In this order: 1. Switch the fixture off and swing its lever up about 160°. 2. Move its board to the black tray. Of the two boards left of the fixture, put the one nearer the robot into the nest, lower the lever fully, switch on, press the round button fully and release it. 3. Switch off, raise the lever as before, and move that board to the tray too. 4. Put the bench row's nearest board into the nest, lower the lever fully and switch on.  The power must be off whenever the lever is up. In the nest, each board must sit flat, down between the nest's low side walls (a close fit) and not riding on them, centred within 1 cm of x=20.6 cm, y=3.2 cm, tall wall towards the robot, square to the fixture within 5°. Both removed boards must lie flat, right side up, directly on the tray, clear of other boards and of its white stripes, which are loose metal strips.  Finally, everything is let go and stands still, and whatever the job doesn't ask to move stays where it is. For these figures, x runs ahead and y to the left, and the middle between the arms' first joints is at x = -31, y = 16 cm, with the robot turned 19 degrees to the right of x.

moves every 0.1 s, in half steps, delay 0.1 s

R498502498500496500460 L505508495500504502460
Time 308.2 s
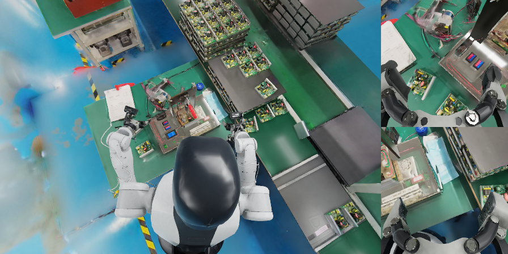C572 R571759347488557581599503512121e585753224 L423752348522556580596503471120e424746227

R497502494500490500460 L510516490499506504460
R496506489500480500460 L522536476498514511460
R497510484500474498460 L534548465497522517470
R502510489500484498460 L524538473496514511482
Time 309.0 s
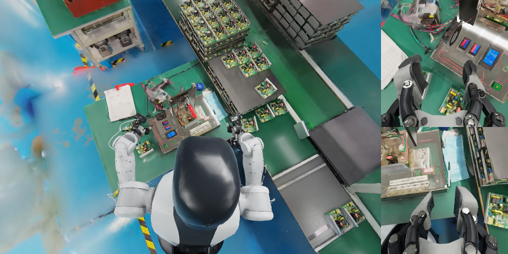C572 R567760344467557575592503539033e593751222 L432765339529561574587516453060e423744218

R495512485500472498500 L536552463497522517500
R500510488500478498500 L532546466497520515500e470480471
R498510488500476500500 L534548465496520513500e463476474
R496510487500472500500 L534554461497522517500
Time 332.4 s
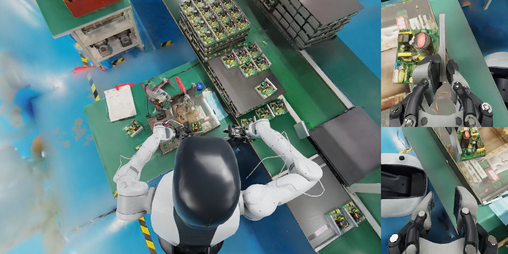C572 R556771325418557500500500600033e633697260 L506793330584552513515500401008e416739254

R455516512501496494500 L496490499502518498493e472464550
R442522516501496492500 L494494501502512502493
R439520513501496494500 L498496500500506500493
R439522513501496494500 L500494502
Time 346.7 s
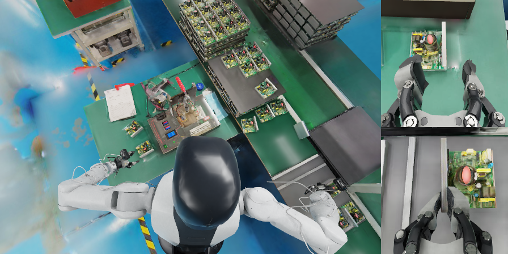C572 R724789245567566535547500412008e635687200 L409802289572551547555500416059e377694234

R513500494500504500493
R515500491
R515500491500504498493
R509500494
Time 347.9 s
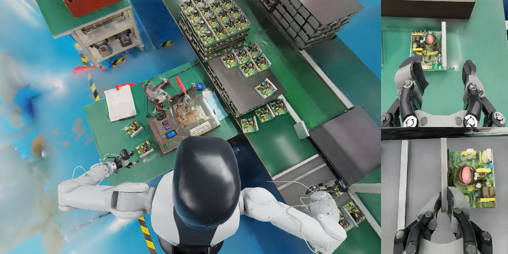C572 R727789243568565533544500410008e635688202 L409802289572551547555500416059e378695234

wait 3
R500508500 L504508501
R500516502 L507518503
R499528504498500500493 L516534509
R499532504 L519542513
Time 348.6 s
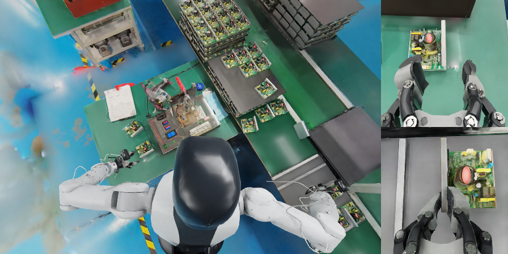C572 R727791243568565533544499410008e636689204 L409805289572552547555500416059e378697235

R499526504 L516534511
R501516504 L512526510
R501510504 L512524510
R500508502 L514522510
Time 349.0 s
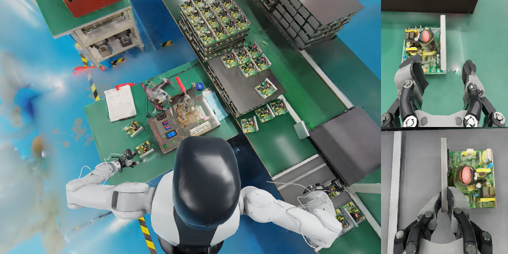C572 R727796243568566532544499410008e637692207 L412811291572552547555500416059e380703236

R500506502 L512516508
R500506502 L507514507
R501504504 L505508505
L507508505
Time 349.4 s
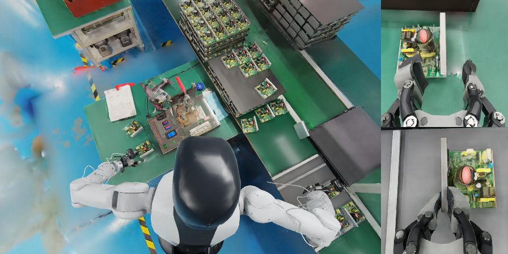C572 R727797243569565533544499410008e637693207 L414815292572552547555500416059e382707236

R496502503 L507510505
R496502503 L509512506
R496502501 L507510505
L505504503
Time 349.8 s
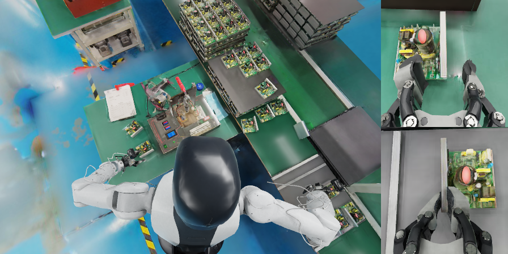C572 R727797243569565533544499410008e637693208 L415817293572551547555500416059e383709237

hold
hold
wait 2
R498502500498500500525 L502500500500500500460
R498502500498500500525 L502500500500500500460
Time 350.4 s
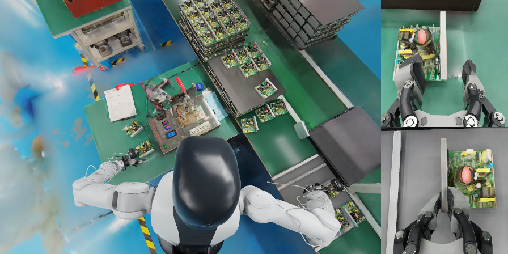C572 R727797243568565533544499410010e637693208 L415817293572552547555500416053e383709237

R500502500498500500520 L502500500500500500460
L500500500500500500471
L500500500500500500484
L500500500500500500493
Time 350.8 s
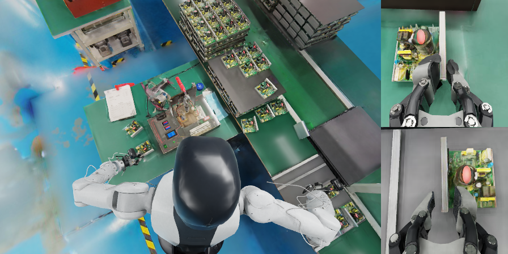C572 R727797243568566532544498410031e637693207 L415817293572552547554500416008e383709237

L500500500500500500493
L500500500500500500493
R493490497 L500486502
R487478494 L502474502
R471454483 L509438506
R459432475 L519412513
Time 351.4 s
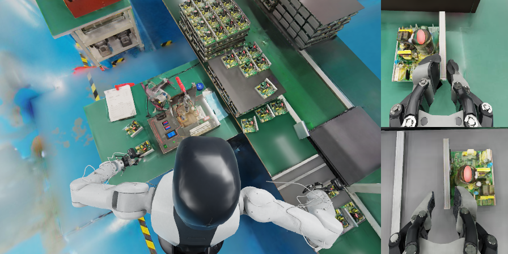C572 R725794244568566532544498410031e636690205 L415814293572553546554500416008e381705236

R440428494500492502500 L534394520
R424434520500482502500 L551394521
R428460541500476502500 L565424523503502495493
R439480545500476500500 L571454524503502495493
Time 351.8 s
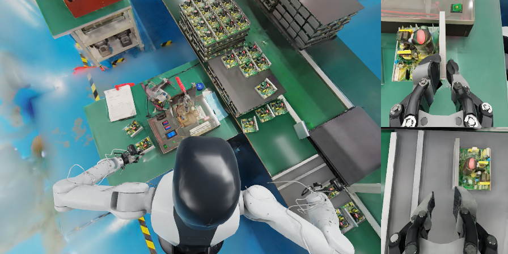C572 R713782245565566537551498414031e631678194 L422796296571553546555500416008e376689235

R444490549500476500500 L574468525
R465494529500486500500 L546476518504502497493
R466494528500486500500 L548484520506502497493
R456492538500482500500 L561494522
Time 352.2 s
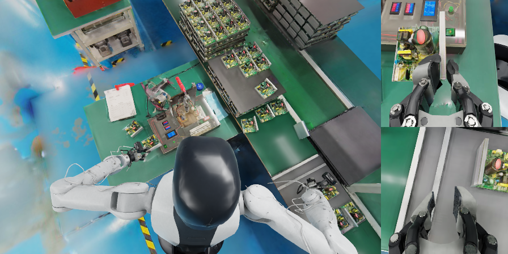C572 R703780253559566546563498422031e630675193 L433791299572552546554500416008e376687235

R446490550502478502500 L582490524503502493493
R465492533502486502500 L556490518503502493493
R467492530500486500500 L553492521
R456492538500480500500 L561494524504500497493
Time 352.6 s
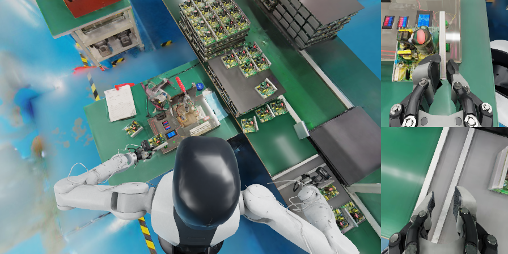C572 R695779261553566553572499430031e630673193 L445792302573550545552500415008e377692236

R444492549500476502500 L580488526503502493493
R465494531500486500500 L554490519
R465494533500486500500 L552490519503502495493
R454492541500480500500 L563494523
